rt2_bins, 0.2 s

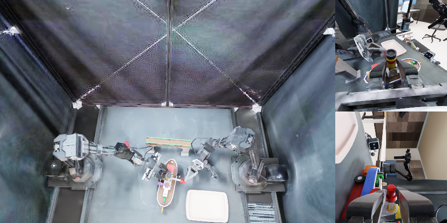R -51 -102 100, -83 56 1, 1 0 100, 14. L -40 -6 137, -43 -86 -27, -90 44 0, 29. Camera -222 6 1251, 44 0 -90, 2 -100 1

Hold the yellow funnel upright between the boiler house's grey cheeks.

0 128 129 128 128 128 128 255 128 128 128 128 128 128 255
